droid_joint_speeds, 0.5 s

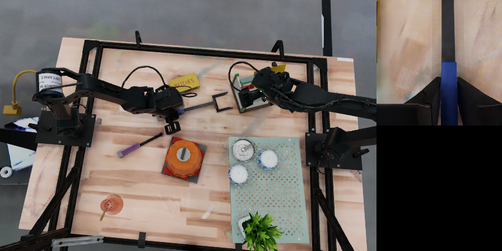R joints -24 80 44 -20 22 29, 194 -179 125, 55 32 -77, -51 86 -1, 79. L joints 14 103 45 2 -3 -5, 103 85 17, 18 -50 -85, -94 -34 1, 13. Camera -200 25 1005, 25 2 -97, 9 -100 1

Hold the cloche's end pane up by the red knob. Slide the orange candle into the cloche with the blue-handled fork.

[0.07, -0.14, 0.10, -0.27, 0.04, 0.07, 0.00, 0.00, 0.00, 0.00, 0.00, 0.00, 0.00, 1.00]
